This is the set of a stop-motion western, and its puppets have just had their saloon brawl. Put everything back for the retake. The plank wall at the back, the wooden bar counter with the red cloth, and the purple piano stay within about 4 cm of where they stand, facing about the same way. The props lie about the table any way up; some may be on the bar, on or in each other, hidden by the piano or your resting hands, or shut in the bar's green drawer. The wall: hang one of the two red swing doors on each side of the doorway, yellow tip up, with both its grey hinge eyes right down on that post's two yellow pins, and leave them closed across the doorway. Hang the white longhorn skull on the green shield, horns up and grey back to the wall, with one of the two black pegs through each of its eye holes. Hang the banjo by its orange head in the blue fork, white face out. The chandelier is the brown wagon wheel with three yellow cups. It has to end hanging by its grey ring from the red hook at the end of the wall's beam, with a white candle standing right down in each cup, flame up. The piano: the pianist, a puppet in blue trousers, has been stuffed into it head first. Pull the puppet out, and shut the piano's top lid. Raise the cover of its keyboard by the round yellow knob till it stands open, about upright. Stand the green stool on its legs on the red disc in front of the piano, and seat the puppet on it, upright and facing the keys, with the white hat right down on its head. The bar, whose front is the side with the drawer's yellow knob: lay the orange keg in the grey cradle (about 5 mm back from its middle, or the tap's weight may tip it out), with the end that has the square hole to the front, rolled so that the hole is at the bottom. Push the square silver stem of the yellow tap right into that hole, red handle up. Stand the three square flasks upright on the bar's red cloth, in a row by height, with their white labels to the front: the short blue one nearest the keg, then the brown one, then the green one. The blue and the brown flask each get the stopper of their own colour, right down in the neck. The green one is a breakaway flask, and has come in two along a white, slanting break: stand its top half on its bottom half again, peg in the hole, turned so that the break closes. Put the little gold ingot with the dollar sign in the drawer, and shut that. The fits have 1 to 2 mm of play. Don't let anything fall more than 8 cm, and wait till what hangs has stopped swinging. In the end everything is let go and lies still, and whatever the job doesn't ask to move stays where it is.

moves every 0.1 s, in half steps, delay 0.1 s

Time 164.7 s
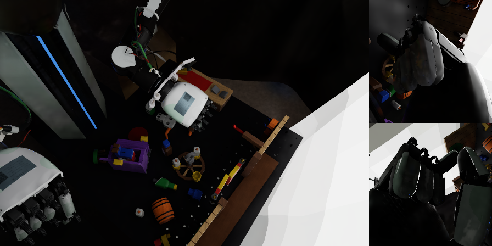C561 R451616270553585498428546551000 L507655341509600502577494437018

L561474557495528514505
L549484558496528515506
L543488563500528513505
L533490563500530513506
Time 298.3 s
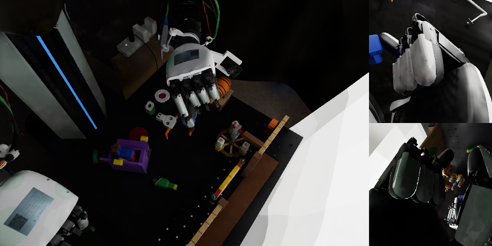C561 R452616269525591534418500558022 L504620321480578440502439420021

L505484566491486532490
L502488566491486532490
L502490566490484530490
L502494566493482530490
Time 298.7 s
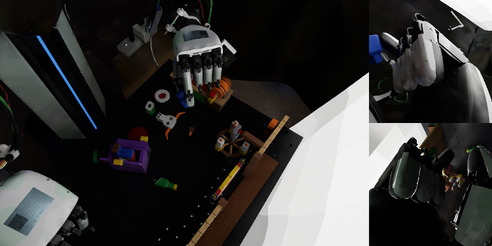C561 R452616269525591534418500558022 L503618331467567433524437426021

L501496567496480531490
L501498567497478530490
L499500568497478530490
L499504568499478528490
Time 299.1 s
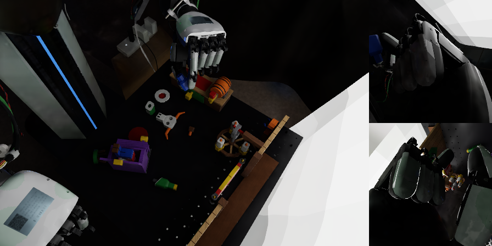C561 R452616269525591534418500558022 L502618343462555426548443433021

L499506568499476526490
L499510568502474523490
L496514568504474525490
L495516566505472524490
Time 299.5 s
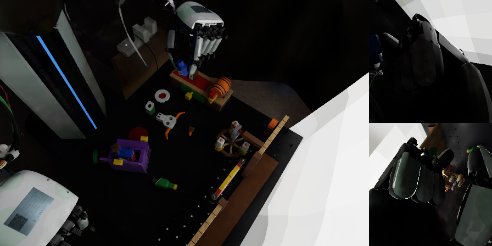C561 R452616269525591534418500558022 L501620354464547420569455443021

L495520566507472522490
L493524563508472521490
L493530563510470520490
L491536562510470520490
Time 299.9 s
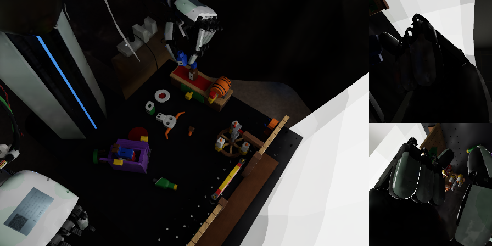C561 R452616269525591534418500558022 L500625366472545415585471457021

L490542560510472520490
L489550556510474520490
L490556553512474519490
L489540531508484514490
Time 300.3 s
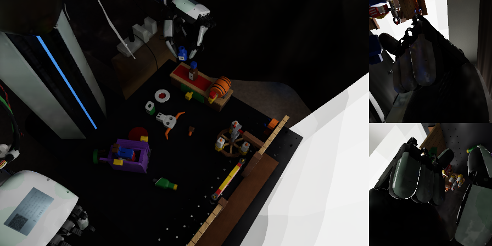C561 R452616269525591534418500558022 L500633378484547413596486475021

L488538521504488512490
L493540520503488510490
L495544524506488511490
L495538514503494508490
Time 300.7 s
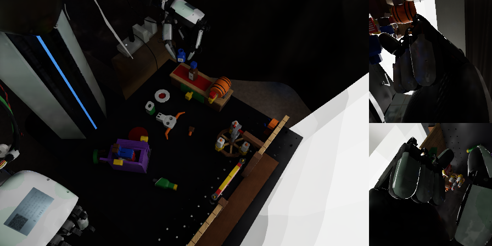C561 R452616269525591534418500558022 L499641383489549414599495484021

L496532505502498503490
L498528501502500503490
L498524501
L500520503501500502490
